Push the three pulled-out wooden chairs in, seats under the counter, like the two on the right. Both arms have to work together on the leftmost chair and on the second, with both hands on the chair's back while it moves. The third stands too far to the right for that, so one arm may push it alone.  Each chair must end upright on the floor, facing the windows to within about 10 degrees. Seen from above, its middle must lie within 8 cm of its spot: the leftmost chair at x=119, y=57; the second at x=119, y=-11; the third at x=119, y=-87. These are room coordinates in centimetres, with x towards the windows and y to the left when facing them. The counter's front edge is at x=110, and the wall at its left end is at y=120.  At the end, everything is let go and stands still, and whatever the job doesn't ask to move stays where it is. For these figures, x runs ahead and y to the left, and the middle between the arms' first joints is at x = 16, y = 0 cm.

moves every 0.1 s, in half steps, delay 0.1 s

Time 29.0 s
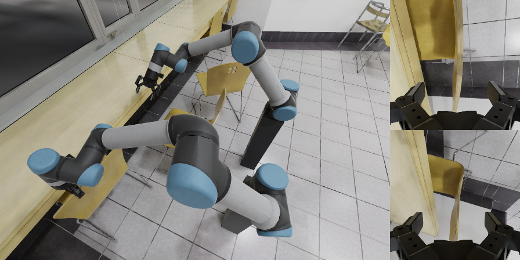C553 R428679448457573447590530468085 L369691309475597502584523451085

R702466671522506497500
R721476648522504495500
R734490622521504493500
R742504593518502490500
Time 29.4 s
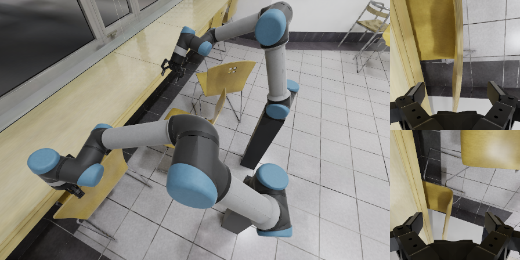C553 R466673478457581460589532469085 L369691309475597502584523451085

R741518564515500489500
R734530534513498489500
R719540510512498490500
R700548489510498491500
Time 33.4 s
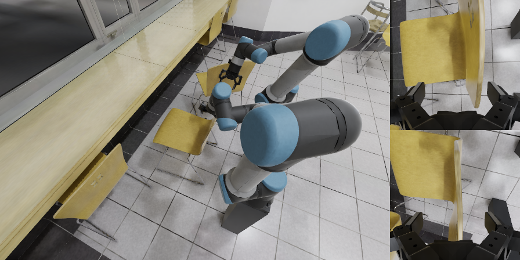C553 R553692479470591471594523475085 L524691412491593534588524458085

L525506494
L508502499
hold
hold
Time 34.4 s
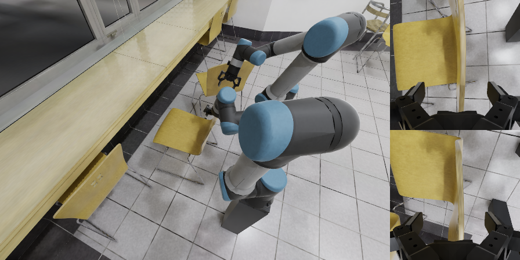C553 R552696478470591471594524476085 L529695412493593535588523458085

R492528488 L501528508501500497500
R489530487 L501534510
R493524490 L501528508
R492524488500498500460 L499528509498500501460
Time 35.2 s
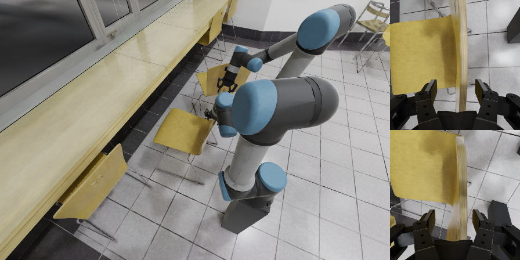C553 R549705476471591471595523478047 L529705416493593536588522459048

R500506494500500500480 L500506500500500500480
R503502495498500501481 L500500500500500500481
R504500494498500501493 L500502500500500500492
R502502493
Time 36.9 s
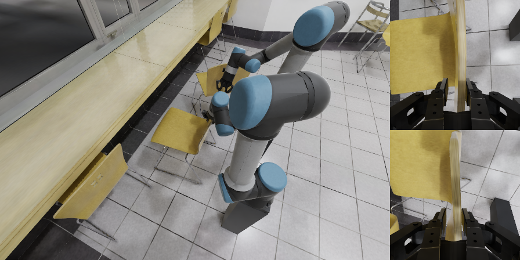C553 R545706475470590469594523476023 L524706418493594534588522458023

R471498509 L466498511497502503500
R469498508494500502500 L463498510
R473498507 L469498508497500503500
R473498509494502502500 L469498508
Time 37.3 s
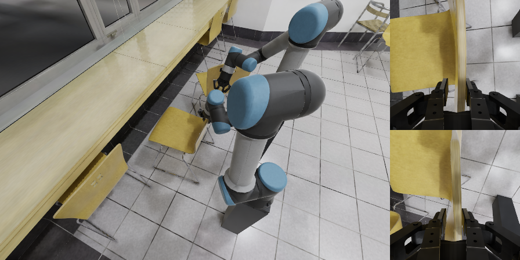C553 R540706476470589466594523475023 L518707419493594532587522456023

R473498509 L468498510497500503500
R470498510494502502500 L464498512
R470498510 L464496512499502503500
R470498512496502501500 L464496512
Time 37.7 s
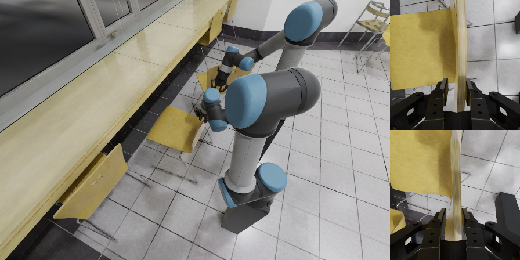C553 R536706478469588464594523474023 L513707420492595530587522456023

R470498510496502501500 L464498512499502503500
R470498510 L466498511
R473500509497500503500 L470498510497500503500
R474500510 L470496510
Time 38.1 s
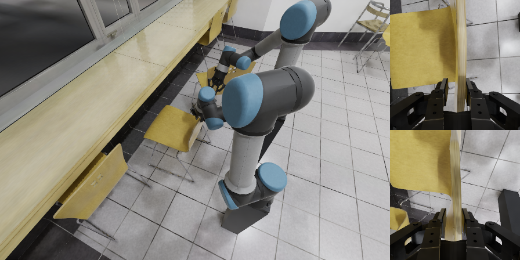C553 R531706479468587462593522472023 L507707422491595529586522454023

R472498511497500503500 L468498510499502503500
R468498512496502501500 L464498512
R468498512 L464498513
R470498512496502501500 L464496513498500501500
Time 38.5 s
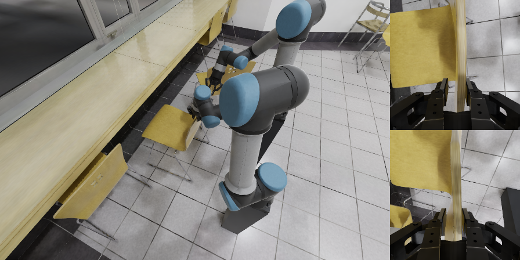C553 R526706480467585460593523471023 L502707424491595529585522453023

R470498512 L464496512
R470498512 L464498512499502503500
R471498509498500501500 L470498510
R472498511 L470498512
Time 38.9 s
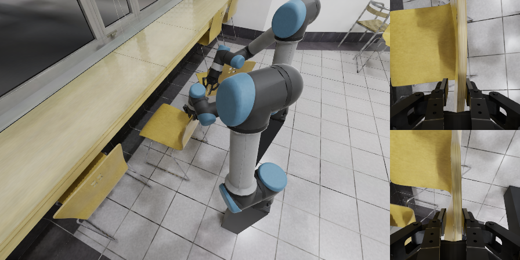C553 R521706482466585459593523470023 L496707426491596528585522452023

R472500511496502501500 L468496512
R469500514 L465498515498500501500
R468498512 L464498513
R469498514499500503500 L464498513
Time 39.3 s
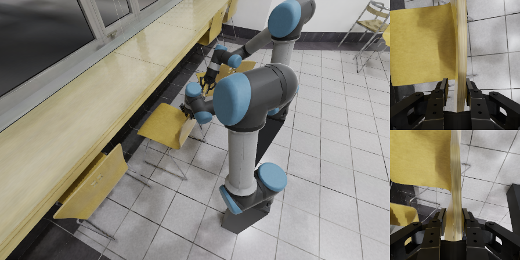C553 R517706484466584458592522469023 L491707428491596527585522452023

R470498512 L466498513501502502500
R469500514 L467498515
R472500511498502501500 L470498512
R473500513 L468496512
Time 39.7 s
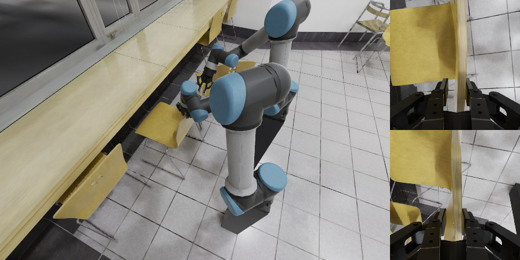C553 R512706486465583457592523469023 L486707430490596527584522451023

R471498514 L469496514
R468498517 L466496517
R469500514 L467498515501502502500
R469500514 L467498515
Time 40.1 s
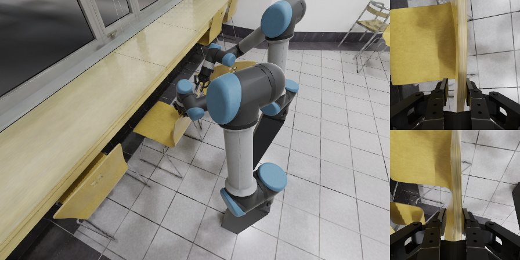C553 R507706488464583457592523468023 L480707432490596527584522450023

R469500514498502501500 L467498515
R469498516 L465498515
R473500513 L471498514
R473500513 L471498514
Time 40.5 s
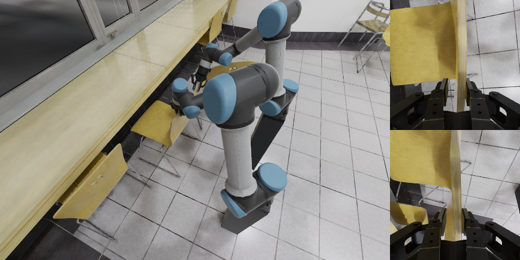C553 R502706490464582456592522467023 L475707435490596527583522450023

R471500515 L469498516
R469498516 L466498517502502499500
R469500516 L468496517
R469500516 L468496517
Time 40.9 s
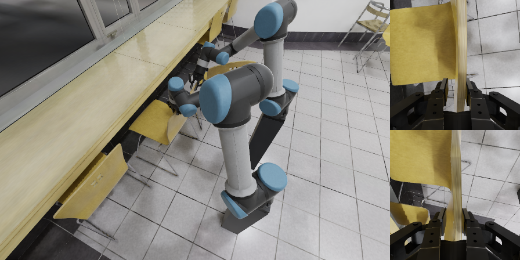C553 R497705492464582456592522467023 L470707437491596527583522449023

R468500517 L468496517
R468500517 L468498517
R473500515 L471498515
R473500515 L471498515
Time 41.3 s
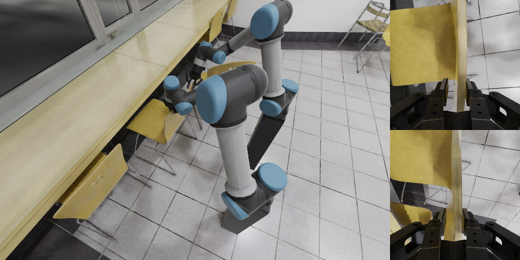C553 R492706495464582456592522467023 L465707440491596527583522449023

R472500517502502499500 L471498515502500499500
R468500519 L468498519
R468500519 L468498519504500499500
R468500519 L468498519
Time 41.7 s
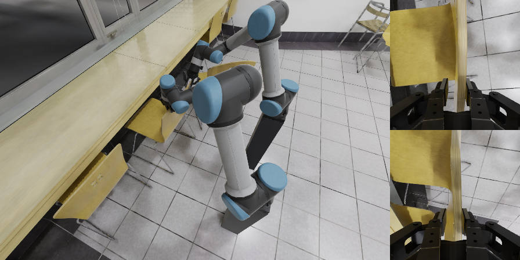C553 R488705498464583457591522466023 L460707443492596528583522449023

R468502519503500501500 L470498518
R468500519 L468498519
R474500517 L471498515502500499500
R474500517502500499500 L473498515
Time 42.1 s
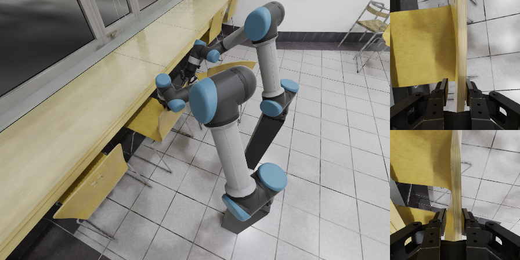C553 R483705501463583458591523466023 L455707446492595529583522449023

R472502517 L474496517504500499500
R469502520503500497500 L471496520
R469502520 L471498520
R471500520504500499500 L470498518502500499500
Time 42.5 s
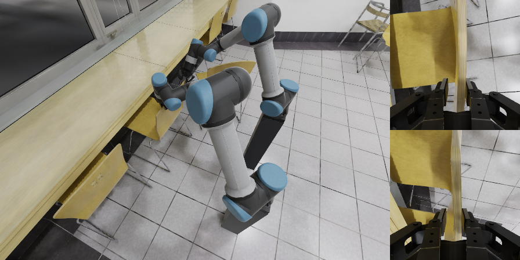C553 R478706504464584459591523466023 L451707449493595530583522449023

R471500520 L470498518
R471500520504500499500 L470498518504500499500
R472502517 L474498517
R474502517504500499500 L474498517
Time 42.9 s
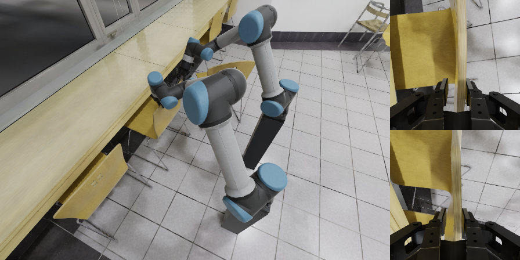C553 R473705507465585461592523467023 L446707452494595531583522450023

R473502519 L474498517502500499500
R471502522506500498500 L473498519504500499500
R471502522 L473498519
R471500520 L473498519504500499500
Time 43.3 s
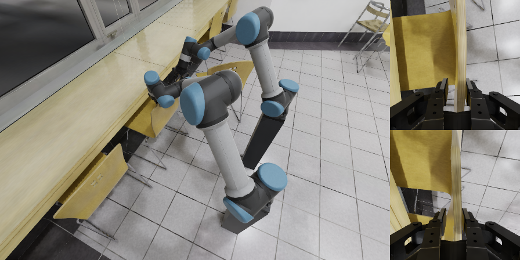C553 R469706511465586463592523467023 L442707455494594533584522450023

R471502520504500499500 L472498517
R471502520 L472500517504500499500
R474502519 L474500517
R476500518504500499500 L478500516504498499500
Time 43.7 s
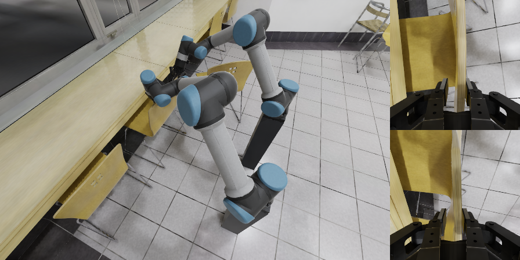C553 R464706514466587464592523468023 L437707458495594534584522450023

R478500516 L480498515
R480502515 L481498512
R481502512502500499500 L481498512502500499500
R483502512 L482498510
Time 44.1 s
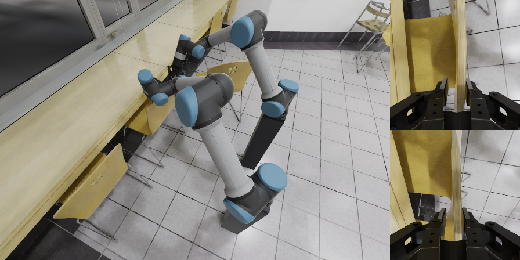C553 R460706517467588466592523468023 L434707461496594535584522451023

R483502512504500499500 L484498509
R485502511 L486498509502500499500
R486502509 L488500508
R488502508 L488500508
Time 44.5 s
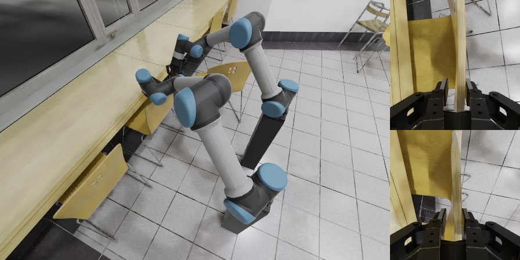C553 R458706518467589467592523468023 L432706463496593536584522451023

R488502508503500501500 L489500506
R490502507 L489500506502500499500
R490502507 L491498505
R491502505 L491500505
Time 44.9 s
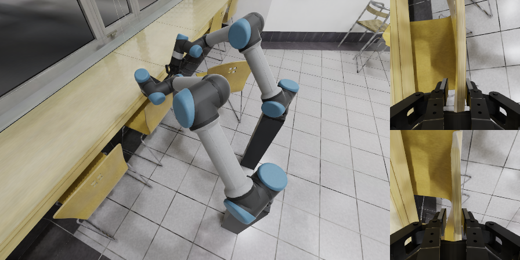C553 R456706520467589468592523468023 L431707464497593537584522451023

R491502505502500499500 L490498503
R493502504 L490500503
R492502507 L492500502
R494502506 L492500502503498501500
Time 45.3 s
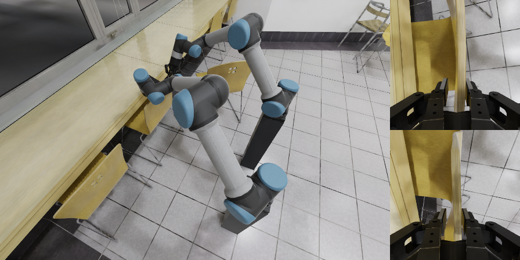C553 R455706520467589469592523469023 L430707465497593537584522451023

R493502504 L492498502
R493502504 L492500502
R493502504 L493500504
R494502506502500499500 L493500504
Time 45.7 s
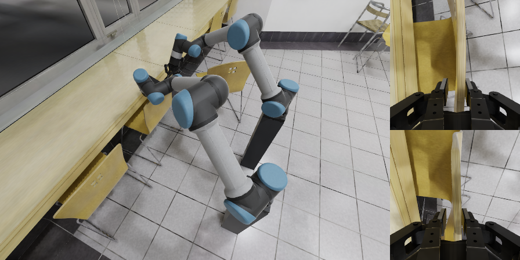C553 R455706521467589469592523469023 L429706465497593538585523452023

R493502504 L492500502
R493502504 L492500502
R493502504 L490500503
R493502504 L492500502
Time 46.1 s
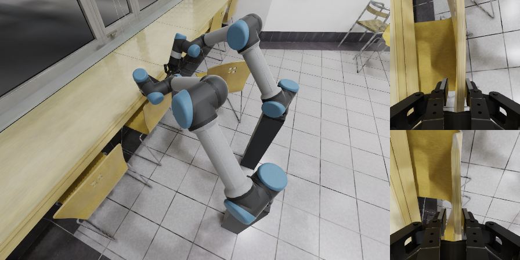C553 R454706522467589470592523469023 L428706466497593538585523452023

R495502504 L494500502
R497502503
hold
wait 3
R498500501502500499540 L497498499502500499540
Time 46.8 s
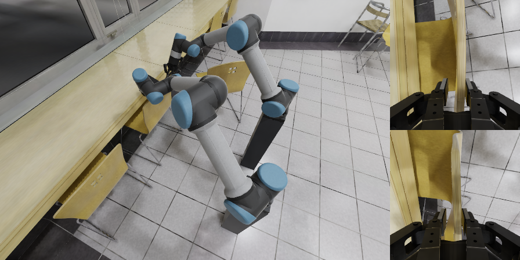C553 R453706522467589470592523469023 L428706466497593538585523452023

R500498500502500499540 L499496498502500499540
R503490503500500500540 L501484496500500500540
R506482506500500500540 L504476492500500500540
R509476508500500500536 L505466490500500500536
